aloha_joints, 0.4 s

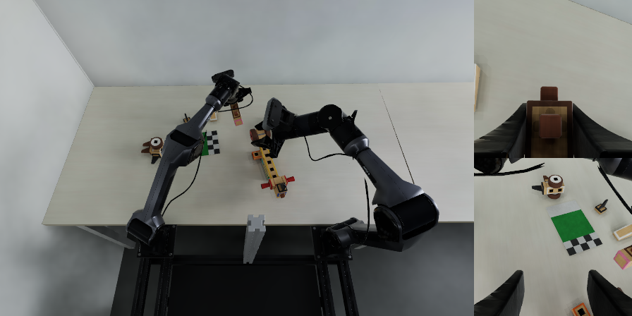R joints 25 77 -65 49 56 -75, 257 -38 302, 22 74 -64, 97 -22 7, 51. L joints -30 144 -138 13 60 -48, 554 49 125, 50 -7 -86, 21 -96 20, 31. Camera -170 16 934, 48 1 -88, 2 -100 0
[-0.522, 2.507, -2.407, 0.220, 1.056, -0.844, 0.31, 0.444, 1.341, -1.130, 0.849, 0.974, -1.313, 0.51]

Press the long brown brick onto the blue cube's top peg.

[-0.441, 2.310, -2.321, -0.356, 0.956, -0.778, 0.00, 0.298, 1.176, -1.227, 0.768, 1.029, -1.358, 0.52]
